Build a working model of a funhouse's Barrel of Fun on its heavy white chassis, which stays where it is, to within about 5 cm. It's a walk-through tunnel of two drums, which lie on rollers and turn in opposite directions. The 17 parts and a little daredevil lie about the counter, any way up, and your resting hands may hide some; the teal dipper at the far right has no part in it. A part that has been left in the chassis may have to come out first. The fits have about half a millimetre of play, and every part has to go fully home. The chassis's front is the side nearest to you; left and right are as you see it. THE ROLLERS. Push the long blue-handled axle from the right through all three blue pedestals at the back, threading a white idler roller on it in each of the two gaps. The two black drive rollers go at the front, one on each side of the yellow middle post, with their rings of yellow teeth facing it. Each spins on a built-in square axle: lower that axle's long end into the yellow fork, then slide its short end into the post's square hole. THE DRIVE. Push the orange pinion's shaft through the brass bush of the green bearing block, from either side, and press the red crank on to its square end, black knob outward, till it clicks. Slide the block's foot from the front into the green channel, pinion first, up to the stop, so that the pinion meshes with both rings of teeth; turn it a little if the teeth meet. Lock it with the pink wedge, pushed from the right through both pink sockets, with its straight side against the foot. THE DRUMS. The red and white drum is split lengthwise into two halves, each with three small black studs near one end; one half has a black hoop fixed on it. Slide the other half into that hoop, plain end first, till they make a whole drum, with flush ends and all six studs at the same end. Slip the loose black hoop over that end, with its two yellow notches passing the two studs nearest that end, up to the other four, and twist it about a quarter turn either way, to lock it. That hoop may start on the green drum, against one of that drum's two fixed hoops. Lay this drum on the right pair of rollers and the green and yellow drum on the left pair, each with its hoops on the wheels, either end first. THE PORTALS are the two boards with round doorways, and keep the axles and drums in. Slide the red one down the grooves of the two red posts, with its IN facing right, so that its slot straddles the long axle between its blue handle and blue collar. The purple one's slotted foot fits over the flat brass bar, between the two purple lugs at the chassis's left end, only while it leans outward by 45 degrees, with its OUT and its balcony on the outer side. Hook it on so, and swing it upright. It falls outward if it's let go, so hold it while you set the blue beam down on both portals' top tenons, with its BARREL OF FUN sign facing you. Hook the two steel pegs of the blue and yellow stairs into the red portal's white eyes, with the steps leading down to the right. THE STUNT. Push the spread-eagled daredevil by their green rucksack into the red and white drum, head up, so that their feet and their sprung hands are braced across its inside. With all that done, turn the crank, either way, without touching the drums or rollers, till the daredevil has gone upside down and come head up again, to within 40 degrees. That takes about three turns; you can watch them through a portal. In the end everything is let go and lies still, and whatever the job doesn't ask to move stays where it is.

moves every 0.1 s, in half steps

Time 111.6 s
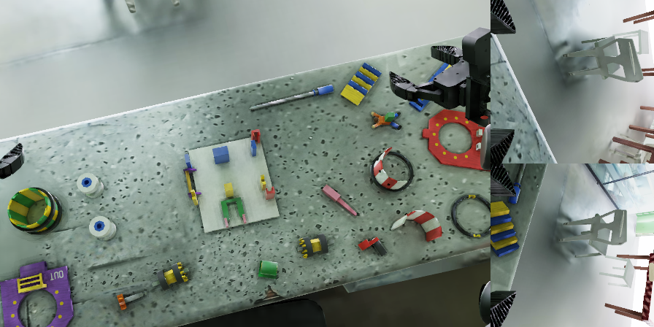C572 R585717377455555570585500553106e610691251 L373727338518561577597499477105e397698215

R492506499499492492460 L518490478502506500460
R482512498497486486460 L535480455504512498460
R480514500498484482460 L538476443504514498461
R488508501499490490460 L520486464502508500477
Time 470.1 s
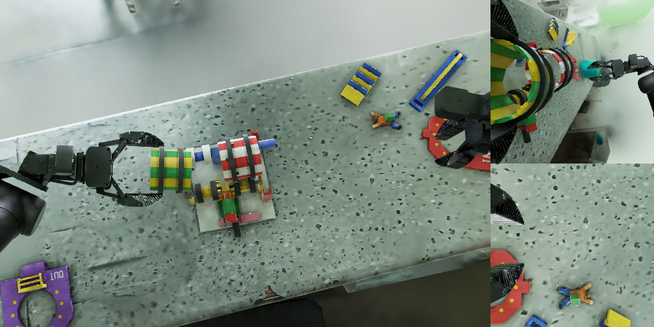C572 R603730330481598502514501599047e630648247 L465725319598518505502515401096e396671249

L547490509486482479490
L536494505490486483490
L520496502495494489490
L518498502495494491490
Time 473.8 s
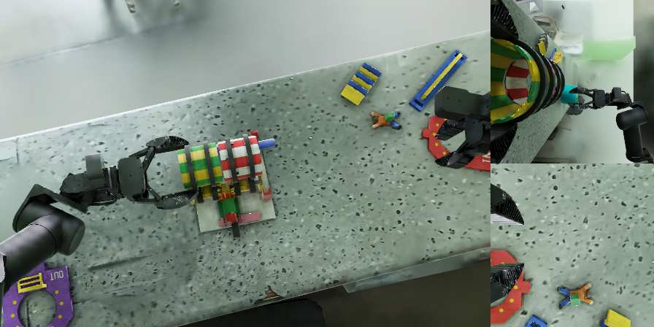C572 R603730330481598502514501599047e630648247 L478729322598501521521501402096e400679248

L506500501
L504500500
L504500500
hold
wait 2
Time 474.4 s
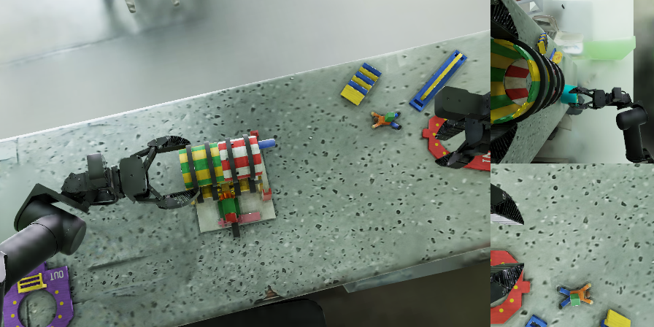C572 R603730330481598502514501599047e630648247 L479729322598501521521500402096e401679249

L500500500502500500514
L500500500502500500510
L500500500500500500508
L500500500500500500505
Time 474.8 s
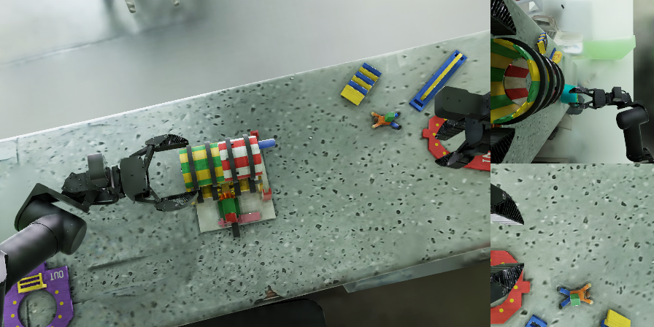C572 R603730330481598502514501599047e630648247 L479729322598501520520501402104e401679249

hold
hold
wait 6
R514508501500500496500 L468498495
R528516505499500494500 L441496488
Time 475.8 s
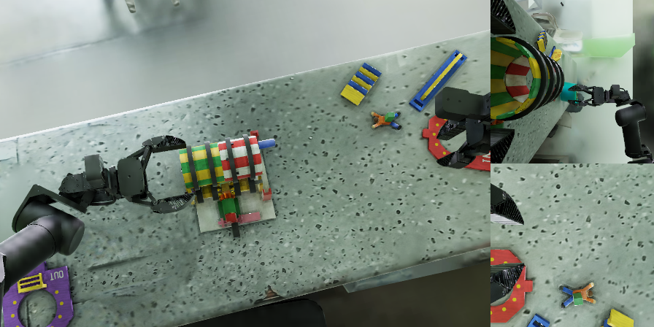C572 R605731331482598502514500599047e630649247 L476729320598501519519501402105e399678248

R530520505499502492500 L429498491
R532524505499502492500 L435490486497496512500
R536526505497502490500 L436480480492494523500
R528520503497502492500 L445474485494494520500
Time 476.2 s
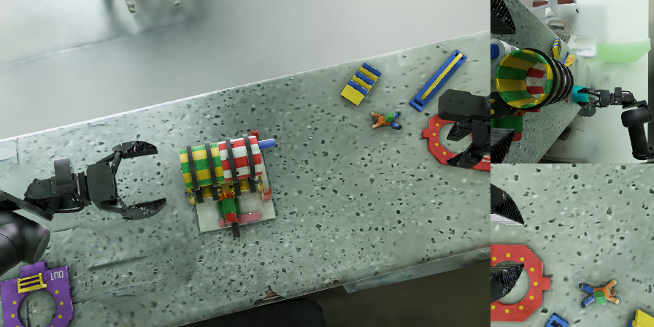C572 R612735332489599501515500599047e629650249 L462727317597512523523500403105e389670241

R526520503499500494500 L451470483494496520500e446438453
R536522505499500490500 L448474475492496525500
R528520505499502492500 L451466489496494520500
R524520504499502494500 L455468486494494520500
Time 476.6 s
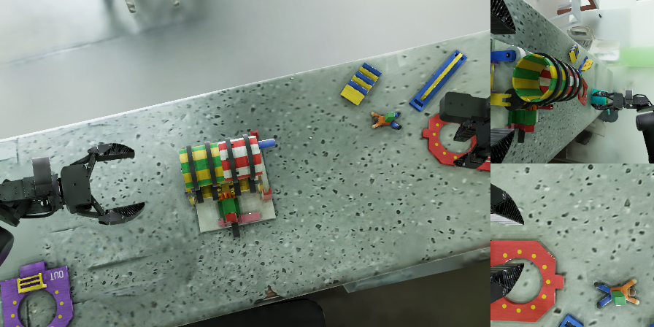C572 R618739333495600501515500599047e628652250 L452723313593529524526498403105e380658231

R536524505499502490500 L446472477491494527500
R528520503499500492500 L453470485496494522500
R510510501 L457466486496496520500
L448472477492494525500
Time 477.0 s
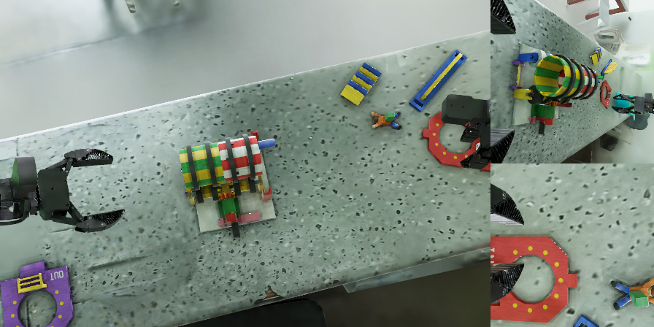C572 R623742333500600500516500599047e628653251 L442719308585546526530497405105e375649219

L453470485496494520500
L457468484496496520500
L446468479491494527500
L457466488496494522500
